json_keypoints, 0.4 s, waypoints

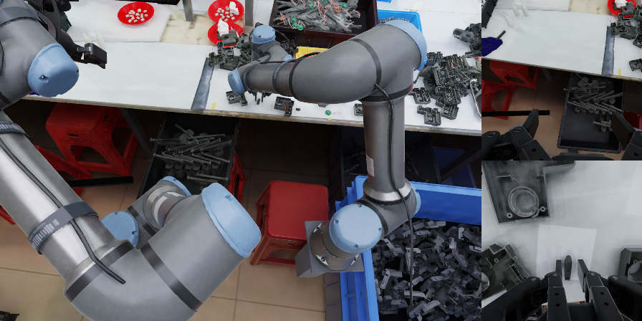R 615 -106 21, 0 0 -100, -24 -97 0, 22. L 375 364 440, 49 1 -87, -1 -100 -1, 88. Camera -187 -14 943, 48 0 -88, -3 -100 -1
{"right": {"points": [615.6, -106.2, 140.7, 620.1, -85.7, 20.7, 610.1, -126.6, 20.7]}, "left": {"points": [316.8, 363.5, 544.3, 375.1, 310.6, 438.9, 375.9, 418.2, 440.3]}}

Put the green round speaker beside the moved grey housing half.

{"right": {"points": [614.3, -114.1, 175.8, 619.0, -93.5, 55.8, 609.1, -134.3, 55.8]}}
